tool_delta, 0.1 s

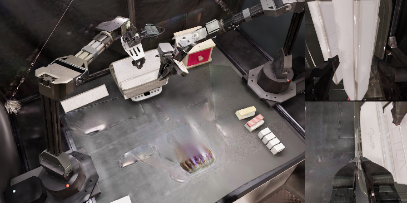R 30 811 675, -64 71 -30, -42 1 91, 3. L -71 778 740, 14 98 13, -41 -6 91, 62. Camera 928, 0 82 57, 100 0 0

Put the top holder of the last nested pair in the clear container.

R500500500500500500497 L498505522499500500458
